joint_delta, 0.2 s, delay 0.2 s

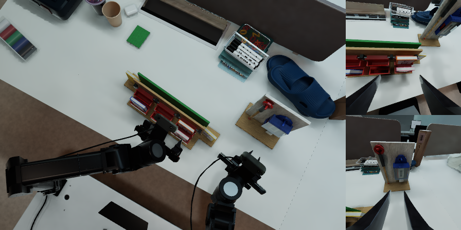R joints 16 75 47 9 28 7, 418 -270 211, 92 -23 -32, -22 -97 4, 26. L joints -50 96 81 -31 -24 -32, 355 -1 181, 69 -22 -69, -17 -98 14, 83. Camera 248 -73 1126, 17 10 -98, 48 -87 0

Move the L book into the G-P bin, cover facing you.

R469435476417446497499 L477574580464434491501
